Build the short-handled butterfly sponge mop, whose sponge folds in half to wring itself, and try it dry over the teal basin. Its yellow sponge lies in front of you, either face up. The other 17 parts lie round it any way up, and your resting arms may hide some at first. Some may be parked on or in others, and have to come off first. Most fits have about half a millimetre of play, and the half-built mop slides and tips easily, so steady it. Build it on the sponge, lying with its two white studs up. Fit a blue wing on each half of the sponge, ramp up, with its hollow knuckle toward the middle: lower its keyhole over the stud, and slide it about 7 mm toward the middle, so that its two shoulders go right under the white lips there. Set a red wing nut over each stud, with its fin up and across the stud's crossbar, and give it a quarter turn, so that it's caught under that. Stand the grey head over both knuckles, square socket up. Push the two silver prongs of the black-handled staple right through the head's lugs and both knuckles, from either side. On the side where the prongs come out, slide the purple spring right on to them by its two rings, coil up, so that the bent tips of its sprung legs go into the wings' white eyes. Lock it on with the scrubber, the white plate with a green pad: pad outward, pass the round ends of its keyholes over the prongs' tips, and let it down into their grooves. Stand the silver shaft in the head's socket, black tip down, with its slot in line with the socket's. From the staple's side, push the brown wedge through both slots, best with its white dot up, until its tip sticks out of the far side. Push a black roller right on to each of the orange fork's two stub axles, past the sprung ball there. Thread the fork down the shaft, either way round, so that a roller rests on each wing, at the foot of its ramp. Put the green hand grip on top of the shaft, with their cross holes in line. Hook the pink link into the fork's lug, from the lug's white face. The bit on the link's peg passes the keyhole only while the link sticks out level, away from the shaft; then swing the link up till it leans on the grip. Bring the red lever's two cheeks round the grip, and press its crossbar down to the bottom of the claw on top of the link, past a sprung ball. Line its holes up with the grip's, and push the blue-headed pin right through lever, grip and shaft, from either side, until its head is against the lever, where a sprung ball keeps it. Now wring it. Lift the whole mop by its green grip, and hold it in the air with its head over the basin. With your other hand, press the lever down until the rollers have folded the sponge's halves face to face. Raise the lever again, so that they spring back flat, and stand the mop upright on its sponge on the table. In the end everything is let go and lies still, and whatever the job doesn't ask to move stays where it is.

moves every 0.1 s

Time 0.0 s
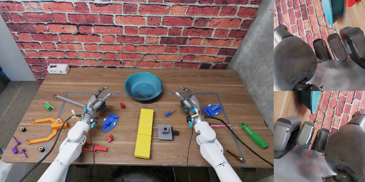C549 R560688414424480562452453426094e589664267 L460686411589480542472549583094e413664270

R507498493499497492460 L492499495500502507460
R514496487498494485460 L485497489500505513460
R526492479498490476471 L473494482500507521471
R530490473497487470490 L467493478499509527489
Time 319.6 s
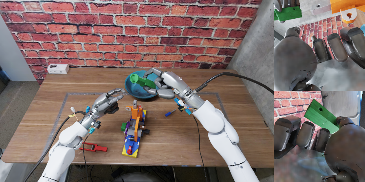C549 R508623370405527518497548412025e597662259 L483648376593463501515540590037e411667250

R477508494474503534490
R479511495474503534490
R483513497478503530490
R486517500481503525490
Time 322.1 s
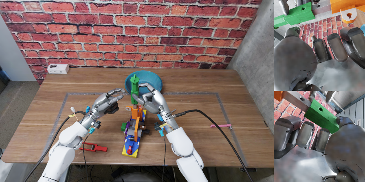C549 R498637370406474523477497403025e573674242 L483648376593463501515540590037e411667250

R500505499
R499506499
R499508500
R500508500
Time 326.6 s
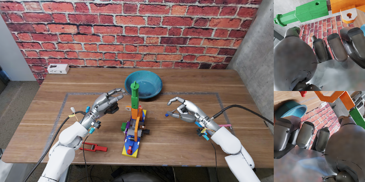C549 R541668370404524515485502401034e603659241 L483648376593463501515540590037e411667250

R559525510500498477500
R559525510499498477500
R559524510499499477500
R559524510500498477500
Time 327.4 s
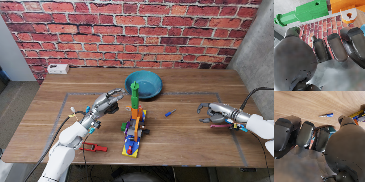C549 R585691374438578505496504400034e618641254 L483648376593463501515540590037e411667250

R557524509499498478500
R556524509499498478500
R555523509499498478500
R555523510499498478500
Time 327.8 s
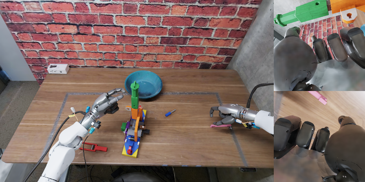C549 R608702375465594501501501400034e620635262 L483648376593463501515540590037e411667250

R548520509500498481500
R541516508500498483500
R531511506500498487500
R524507505500499491500
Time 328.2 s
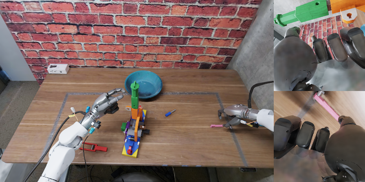C549 R622710377486599499504500400034e619633268 L483648376593463501515540590037e411667250

R513502504500500496500
R505499503
R501498502
hold
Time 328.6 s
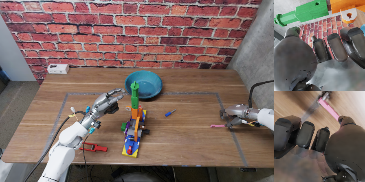C549 R625710378488599499504499400034e619632269 L483648376593463501515540590037e411667250

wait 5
R505506501
R509513501
R510518501
R508516502
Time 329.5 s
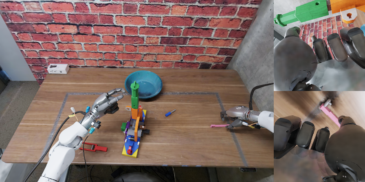C549 R628715378488599499504500400034e618633272 L483648376593463501515540590037e411667250

R505511502501501500500
R502508501e498502503
R500510500
R499511499
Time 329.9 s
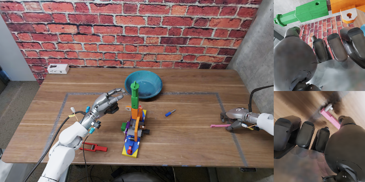C549 R629719378489599500503500400034e617633274 L483648376593463501515540590037e411667250

R499507500
R500505500
R499506500
R499505500
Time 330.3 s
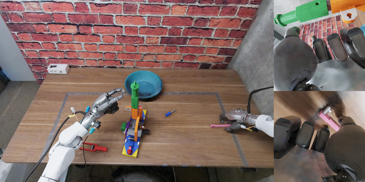C549 R629722378489599500503500400034e616634275 L483648376593463501515540590037e411667250

R499503501
R499503501
R499503500500500500486
R499504500500500500486
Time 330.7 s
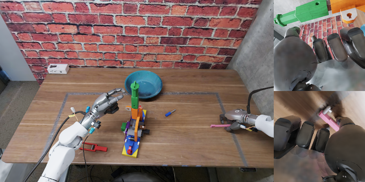C549 R629722378488599500504501400021e615634276 L483648376593463501515540590037e411667250

R499503500499500500495
R500502500
R500502500500500499482
R500502500500500499482
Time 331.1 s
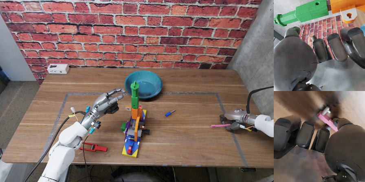C549 R629723378489599500503500400010e615634277 L483648376593463501515540590037e411667250

R499502498500500500493
R500502498500500500493
R501501498499500500493
R501501498
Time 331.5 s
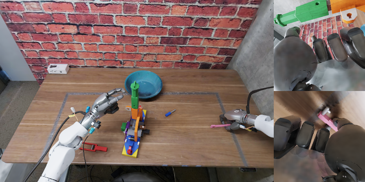C549 R629723378489599500503500400010e615634276 L483648376593463501515540590037e411667250

hold
hold
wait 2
R499485500
R499470500
